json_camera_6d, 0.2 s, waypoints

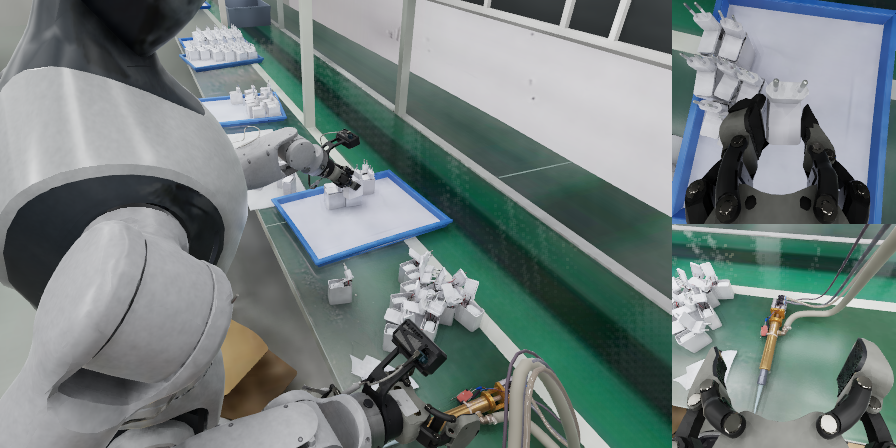R 162 248 655, 82 -3 57, 51 47 -72, 121. L 47 -118 1300, 63 28 73, 58 46 -67, 33. Camera 768, 0 -82 -57
{"right": {"position": [0.162, 0.248, 0.655], "rotation": [0.241, -0.882, -0.404, 0.512, 0.469, -0.719], "gripper": 0.121}, "left": {"position": [0.047, -0.118, 1.300], "rotation": [0.524, -0.842, -0.132, 0.577, 0.464, -0.672], "gripper": 0.033}}

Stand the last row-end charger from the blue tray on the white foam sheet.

{"right": {"position": [0.162, 0.248, 0.655], "rotation": [0.241, -0.882, -0.404, 0.512, 0.469, -0.719], "gripper": 0.121}, "left": {"position": [-0.071, -0.126, 1.293], "rotation": [0.424, -0.905, -0.037, 0.754, 0.375, -0.539], "gripper": 0.015}}
